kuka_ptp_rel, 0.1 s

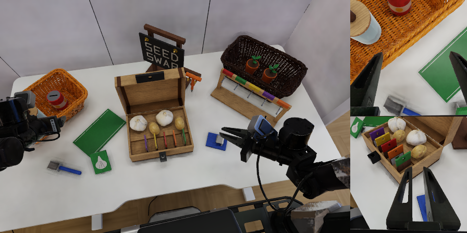R joints 12 91 -5 -63 36 -13, 262 -179 183, 62 72 -31, 76 -65 0, 16. L joints 2 107 -52 -7 -1 1, 418 337 146, 69 0 -73, 0 -100 0, 83. Camera 45 7 757, 46 -9 -89, -18 -98 0

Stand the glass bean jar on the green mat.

R: GRIP(15.0)
L: PTP_REL {A1 0.95, A2 1.04, A3 -1.18, A4 0.72, A5 -0.09, A6 0.22}
